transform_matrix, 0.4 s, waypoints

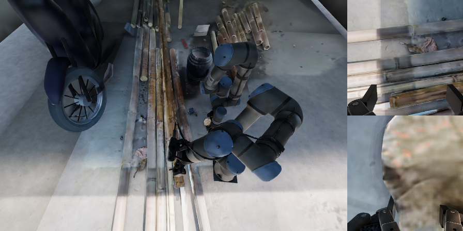R 61 -20 30, 0 0 -100, -94 -35 0, 53. L 375 388 526, 48 -1 -88, 1 -100 1, 88. Camera 355 541 1191, 4 -50 -86, -100 -9 0
right matrix: 0.346 -0.938 -0.001 0.061 -0.938 -0.346 -0.003 -0.020 0.002 0.002 -1.000 0.030; gripper: 0.053
left matrix: 0.878 0.010 0.479 0.375 0.015 -1.000 -0.005 0.388 0.479 0.012 -0.878 0.526; gripper: 0.088

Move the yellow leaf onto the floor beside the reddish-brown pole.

right matrix: 0.345 -0.938 0.000 0.061 -0.938 -0.345 -0.005 -0.020 0.004 0.002 -1.000 0.026; gripper: 0.014
